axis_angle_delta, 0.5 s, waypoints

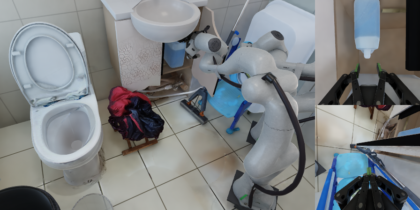R 335 -292 491, 49 -9 -87, 81 -31 49, 0. L 670 -273 629, 72 -59 -35, 63 78 -1, 60. Camera 221 913 1295, 32 -62 -72, -87 -49 4

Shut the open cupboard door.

right position: 0.0 0.1 0.0; rotation: 0.42 -0.88 -0.22 0.4
left position: -3.0 8.3 -2.5; rotation: 0.39 0.92 -0.02 10.3; gripper: 6.0
